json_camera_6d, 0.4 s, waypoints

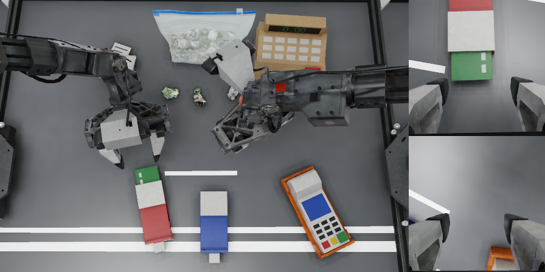R 82 -11 755, -4 23 97, 85 -50 16, 50. L -128 47 789, 13 78 61, -98 20 -5, 59. Camera 826, -1 -28 -96
{"right": {"position": [0.082, -0.011, 0.755], "rotation": [-0.524, -0.834, 0.175, 0.851, -0.501, 0.158], "gripper": 0.050}, "left": {"position": [-0.128, 0.047, 0.789], "rotation": [0.157, 0.595, -0.788, -0.979, 0.196, -0.048], "gripper": 0.059}}

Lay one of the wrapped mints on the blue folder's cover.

{"right": {"position": [-0.007, -0.093, 0.793], "rotation": [-0.579, -0.815, -0.008, 0.802, -0.572, 0.175], "gripper": 0.050}, "left": {"position": [-0.223, -0.035, 0.753], "rotation": [0.173, 0.590, -0.788, -0.976, 0.208, -0.059], "gripper": 0.060}}
